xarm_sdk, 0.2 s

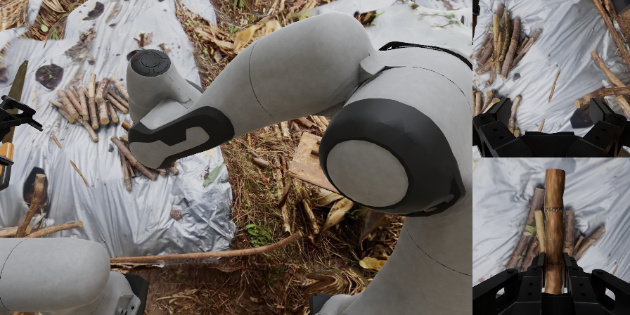R 381 247 184, 13 28 -95, -88 47 2, 17. L 263 467 310, 21 -11 -97, -86 45 -24, 85. Camera -65 -34 833, 54 5 -84, 9 -100 0
right.set_servo_cartesian([381.5, 246.7, 184.0, 178.8, 18.1, -118.7])
right.set_gripper_position(166)
left.set_servo_cartesian([262.5, 467.2, 309.5, -166.2, -0.2, -117.6])
left.set_gripper_position(849)

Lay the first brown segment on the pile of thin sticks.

right.set_servo_cartesian([397.9, 282.3, 167.4, 179.6, 18.3, -120.1])
right.set_gripper_position(2)
left.set_servo_cartesian([262.7, 467.3, 309.4, -166.2, -0.2, -117.6])
